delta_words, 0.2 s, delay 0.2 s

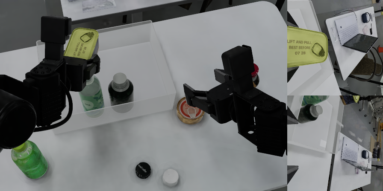R 127 649 427, -42 50 76, 88 0 48, 74. L -141 639 484, 15 59 80, 98 -1 -17, 61. Camera 867, 0 85 52, 100 0 0

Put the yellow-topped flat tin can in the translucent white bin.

R right 0 tipaway 0 close 1 L left 57 down 4 away 30 cw 2 close 16
